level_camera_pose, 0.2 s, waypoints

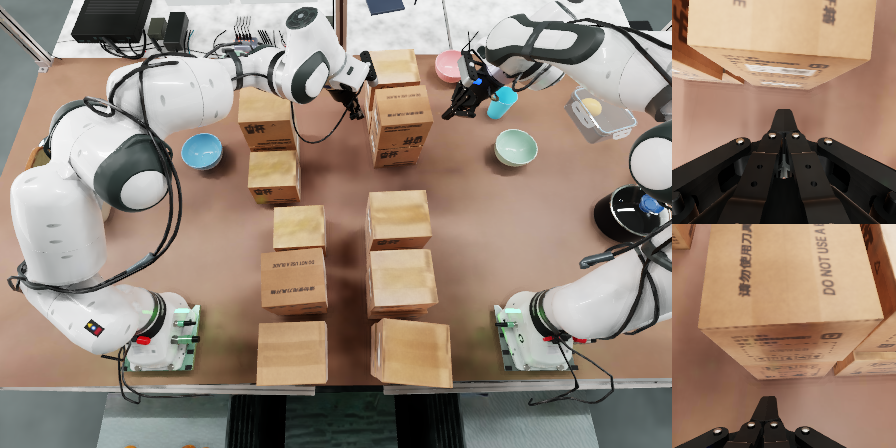R 319 822 658, -47 88 -5, -7 2 100, 0. L 57 800 645, 37 93 6, 18 -1 -98, 1. Camera 1025, -1 93 36, 100 1 0
R580706414453588495493502600000 L514700411537593506518499402001

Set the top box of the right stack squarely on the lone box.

R575705419450587495490499599000 L517704413534594505517499402000
